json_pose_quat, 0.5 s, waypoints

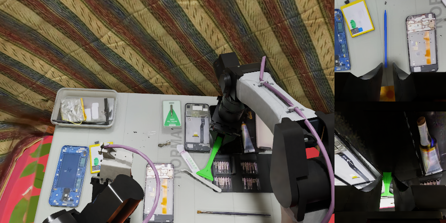R 361 -117 17, -1 0 -100, -34 -94 1, 19. L 185 130 77, 66 -6 -75, -11 -99 -2, 18. Camera 38 22 784, 46 1 -89, 4 -100 1
{"right": {"position": [0.361, -0.117, 0.017], "rotation": [0.002, 0.985, -0.172, -0.006], "gripper": 0.019}, "left": {"position": [0.185, 0.130, 0.077], "rotation": [0.011, 0.933, -0.053, 0.355], "gripper": 0.018}}

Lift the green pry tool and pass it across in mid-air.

{"right": {"position": [0.362, -0.112, 0.059], "rotation": [0.001, 0.984, -0.180, -0.010], "gripper": 0.000}, "left": {"position": [0.204, 0.098, 0.088], "rotation": [0.044, 0.925, -0.137, 0.352], "gripper": 0.042}}
